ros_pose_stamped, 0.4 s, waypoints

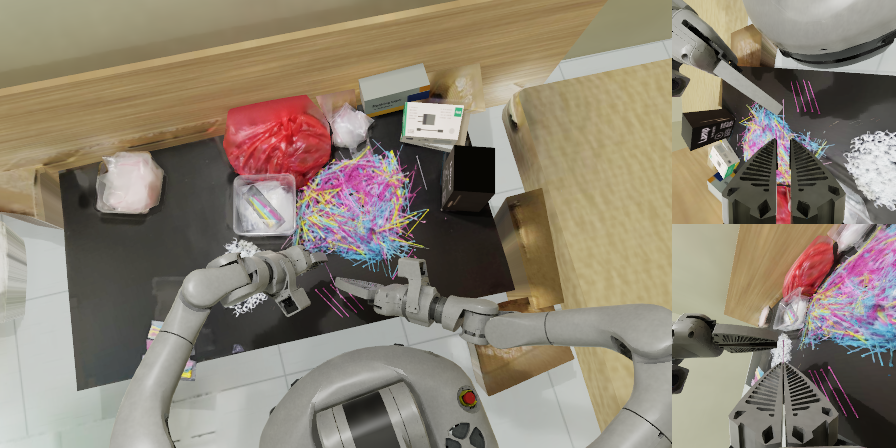R 504 -41 141, 55 70 -46, 6 -58 -81, 0. L 567 -8 154, 9 -50 -86, -8 86 -50, 22. Camera 353 27 1416, 22 -8 -97, -33 -94 0
right_pose: {position: {x: 0.5038, y: -0.0414, z: 0.1405}, orientation: {x: -0.849, y: 0.103, z: -0.268, w: 0.445}}
right_gripper: {position: 0.0000}
left_pose: {position: {x: 0.5667, y: -0.0085, z: 0.1539}, orientation: {x: -0.051, y: 0.964, z: -0.259, w: 0.035}}
left_gripper: {position: 0.0223}

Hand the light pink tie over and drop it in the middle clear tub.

right_pose: {position: {x: 0.5040, y: -0.0413, z: 0.1407}, orientation: {x: -0.849, y: 0.103, z: -0.268, w: 0.444}}
left_pose: {position: {x: 0.5678, y: -0.0198, z: 0.1330}, orientation: {x: -0.052, y: 0.964, z: -0.258, w: 0.035}}
left_gripper: {position: 0.0236}
